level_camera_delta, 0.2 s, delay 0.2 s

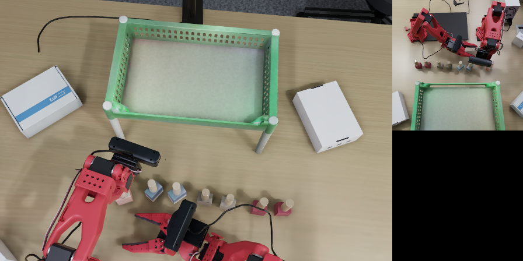R -97 796 117, -85 33 40, 42 -4 91, 53. L -125 762 179, -1 100 -1, -56 -1 -83, 16. Camera 831, 2 93 36, 100 -2 0

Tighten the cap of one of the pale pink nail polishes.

R466500511500497500501 L500506515504473498484
